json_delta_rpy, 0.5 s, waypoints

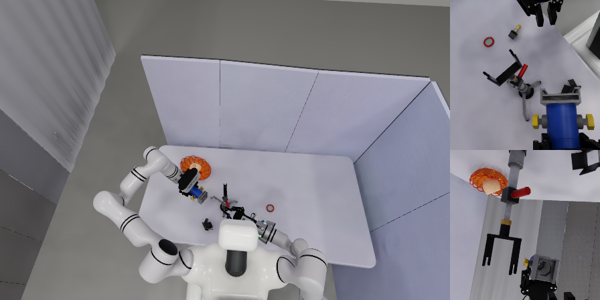R 241 36 264, 44 90 -6, -89 42 -17, 14. L 330 192 256, 2 -33 -94, -82 54 -21, 40. Camera -119 42 1399, 50 1 -86, 6 -100 2

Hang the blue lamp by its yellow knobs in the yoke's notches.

{"right": {"position": {"x": -17.6, "y": 6.8, "z": 10.5}, "rotation": {"roll": 2.1, "pitch": -2.4, "yaw": -8.0}, "grip": 0.22}, "left": {"position": {"x": 3.2, "y": -41.0, "z": 43.0}, "rotation": {"roll": 1.0, "pitch": -1.3, "yaw": 16.8}, "grip": 0.42}}
